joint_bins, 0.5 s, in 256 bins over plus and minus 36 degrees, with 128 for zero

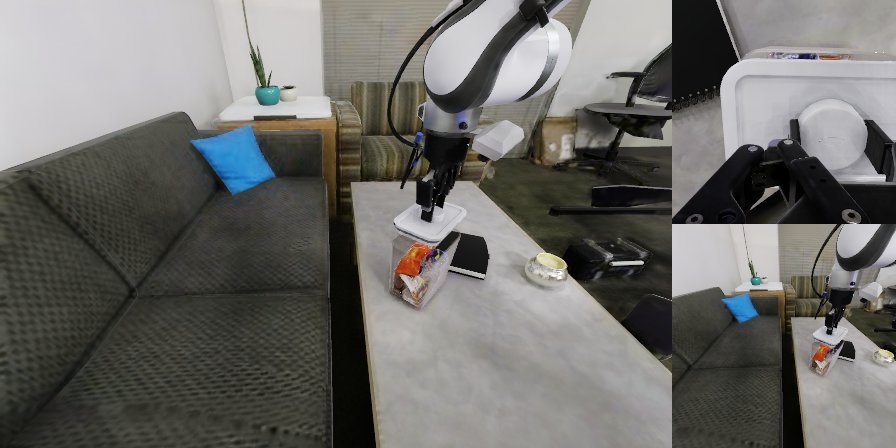R joints 16 70 -2 -65 2 136 -24, 716 189 223, 0 -1 -100, -60 80 -1, 50. Camera 275 474 506, 83 -15 -54, -19 -98 -1

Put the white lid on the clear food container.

128 134 128 132 128 130 128 29
